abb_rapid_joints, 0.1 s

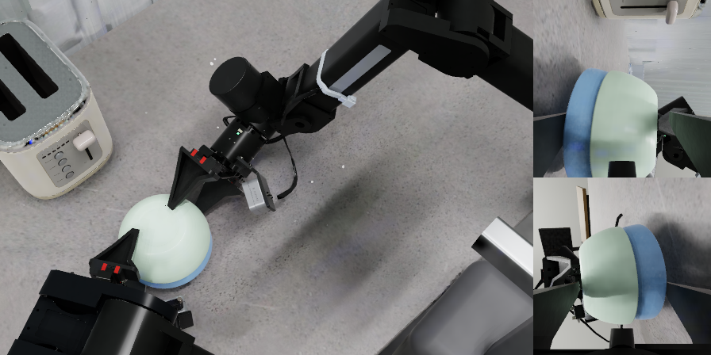R joints 32 148 85 26 -54 -122, 388 155 71, -4 94 -33, 1 -33 -94, 92. L joints 26 136 49 39 79 140, 383 251 74, 52 -83 -17, 10 -13 99, 91. Camera 41 347 943, 31 -31 -90, -71 -70 0
T_ROB_R: MoveAbsJ [32.1,147.6,85.4,26.3,-54.2,-122.5], vmax, fine, tool0;
T_ROB_R: g_MoveTo 92.3;
T_ROB_L: MoveAbsJ [25.6,136.3,49.1,38.6,79.4,139.8], vmax, fine, tool0;
T_ROB_L: g_MoveTo 91.1;

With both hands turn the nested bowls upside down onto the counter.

T_ROB_R: MoveAbsJ [33.1,146.9,81.7,31.5,-49.9,-121.0], vmax, fine, tool0;
T_ROB_R: g_MoveTo 92.4;
T_ROB_L: MoveAbsJ [24.0,134.4,50.0,29.8,76.6,148.9], vmax, fine, tool0;
T_ROB_L: g_MoveTo 92.4;
